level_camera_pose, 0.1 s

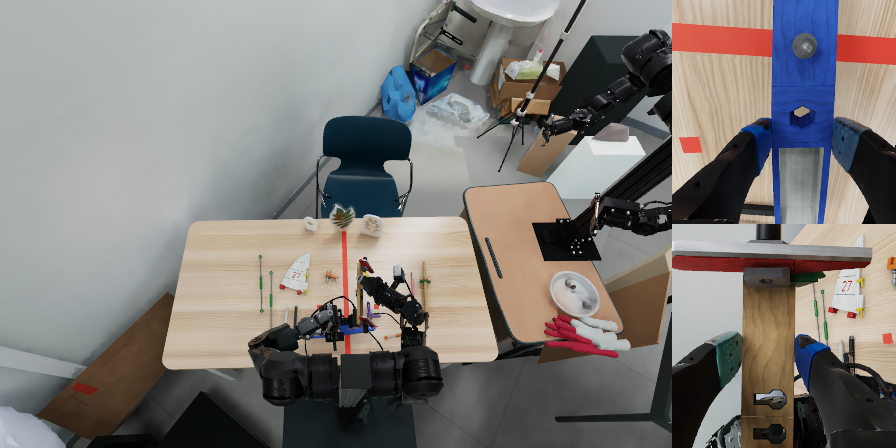R 85 1043 392, -71 34 61, 39 92 -5, 32. L 10 1273 291, 13 99 1, 9 0 -100, 37. Camera 1329, 1 87 50, 100 -1 0
R521761348429534561539592495032 L502818323513599501509500400037

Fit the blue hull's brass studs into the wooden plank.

R521761348429534561539592495000 L501818322511599500508499400000
